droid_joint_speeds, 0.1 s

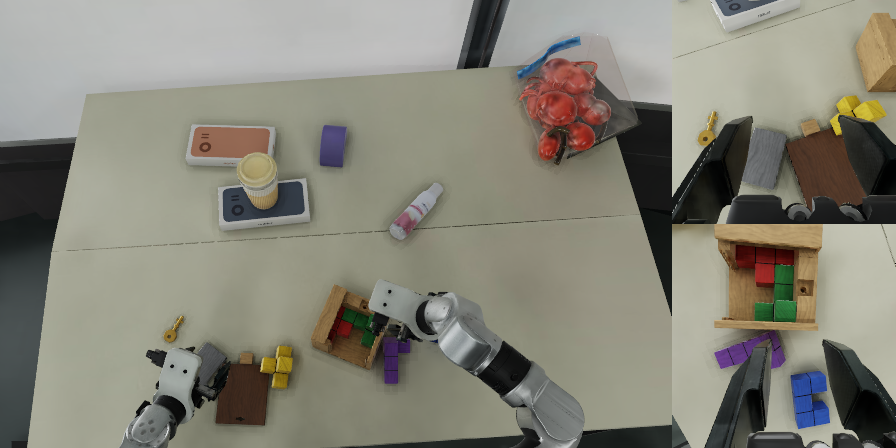R joints -82 -61 59 -8 50 64 39, 322 -81 128, 24 43 -87, 94 -32 10, 33. L joints 15 53 42 -46 -67 66 -9, 249 217 127, 78 -29 -56, -35 -94 -1, 60. Camera 48 -8 1058, 43 3 -90, 3 -100 -2

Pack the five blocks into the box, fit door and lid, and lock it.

[0.18, -0.31, 0.19, -0.81, -0.31, -0.05, -0.39, 0.53, 0.00, 0.00, 0.00, 0.00, 0.00, 0.00, 0.00, 0.27]
